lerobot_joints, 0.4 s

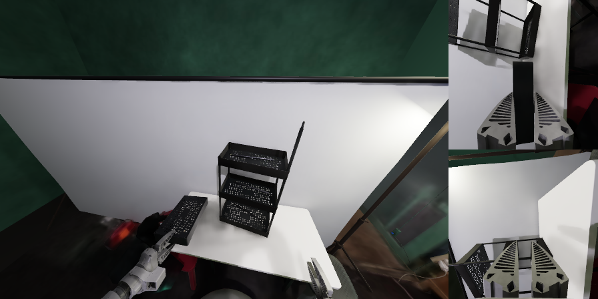R joints -81 -1 27 -53 82 -25 67, 300 -387 146, 99 -10 -1, 0 9 -100, 34. L joints 90 29 -5 -88 65 -23 18, 404 290 149, 87 -31 -37, -39 -1 -92, 53. Base. Camera 55 22 884, 87 0 -49, 0 -100 1
{"right_j1.pos": -81.1, "right_j2.pos": -1.4, "right_j3.pos": 26.9, "right_j4.pos": -52.7, "right_j5.pos": 82.3, "right_j6.pos": -25.0, "right_j7.pos": 67.5, "right_grip.pos": 29, "left_j1.pos": 90.0, "left_j2.pos": 29.4, "left_j3.pos": -5.1, "left_j4.pos": -87.7, "left_j5.pos": 65.5, "left_j6.pos": -23.2, "left_j7.pos": 17.7, "left_grip.pos": 44, "forward.pos": 0.0, "left.pos": 0.0, "turn_left.pos": 0.0}

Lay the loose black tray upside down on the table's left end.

{"right_j1.pos": -81.1, "right_j2.pos": -1.4, "right_j3.pos": 26.9, "right_j4.pos": -52.6, "right_j5.pos": 82.3, "right_j6.pos": -25.0, "right_j7.pos": 67.4, "right_grip.pos": 29, "left_j1.pos": 82.8, "left_j2.pos": 30.0, "left_j3.pos": -0.1, "left_j4.pos": -86.3, "left_j5.pos": 68.8, "left_j6.pos": -18.3, "left_j7.pos": 14.2, "left_grip.pos": 11, "forward.pos": -0.1, "left.pos": 0.1, "turn_left.pos": 0.0}
